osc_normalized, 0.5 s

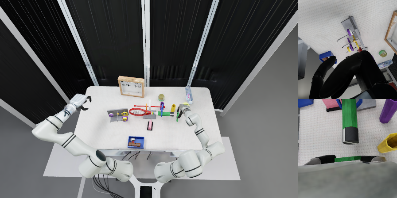R 463 -249 100, -16 56 -81, 97 -7 -25, 48, tips -19 91 117, -33 131 136, -29 87 77, -41 86 60, -60 81 54. L 428 417 282, 7 -51 -86, 93 -26 24, 46, tips 19 90 118, 42 126 140, 36 84 80, 49 85 63, 64 81 53. Camera -173 -37 1255, 56 2 -83, 3 -100 -1

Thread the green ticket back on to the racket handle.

[0.042, 0.095, -0.014, -0.009, 0.007, -0.015, 1.00, 0.000, 0.000, 0.000, 0.000, 0.000, 0.000, 0.000, 0.000, 0.000, 0.000, 0.000, 0.000, 0.000, 0.000, 0.000, 0.000, 0.000, 0.000, 0.000, 0.000, 0.000, 0.02, 0.000, 0.000, 0.000, 0.000, 0.000, 0.000, 0.000, 0.000, 0.000, 0.000, 0.000, 0.000, 0.000, 0.000, 0.000]
